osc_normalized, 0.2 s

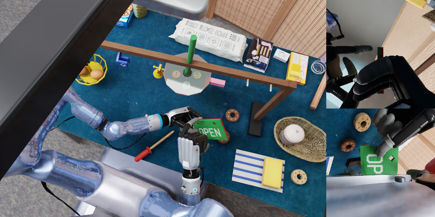R 288 -170 192, 84 -21 -50, 51 63 59, 91, tips -23 52 137, -29 161 135, -29 83 76, -47 87 73, -63 88 64. L 315 -159 152, -22 -92 32, 86 -34 -39, 10, tips 31 92 130, 36 122 128, 36 85 76, 53 87 71, 70 91 66. Camera 21 -129 1083, 32 13 -94, 36 -93 0

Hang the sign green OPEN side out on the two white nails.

[0.033, -0.030, -0.009, 0.000, 0.000, 0.000, -0.98, 0.000, 0.000, 0.000, 0.000, 0.000, 0.000, 0.000, 0.000, 0.000, 0.000, 0.000, 0.000, 0.000, 0.000, 0.000, -0.004, -0.002, 0.000, 0.000, 0.000, 0.000, 1.00, 0.000, 0.000, 0.000, 0.000, 0.000, 0.000, 0.000, 0.000, 0.000, 0.000, 0.000, 0.000, 0.000, 0.000, 0.000]
